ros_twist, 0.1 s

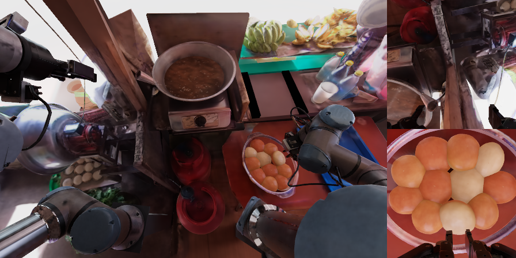R 357 -352 126, 1 -2 -100, 93 37 0, 20. L 374 371 513, 49 1 -87, -1 100 1, 87. Camera 73 2 843, 45 9 -89, 11 -99 -5

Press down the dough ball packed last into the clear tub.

right_twist: {linear: {x: -0.002, y: -0.004, z: -0.011}, angular: {x: 0.01, y: 0.02, z: -0.04}}
right_gripper: {position: 0.021}
left_twist: {linear: {x: 0.000, y: 0.000, z: 0.000}, angular: {x: 0.00, y: 0.00, z: 0.00}}
left_gripper: {position: 0.088}
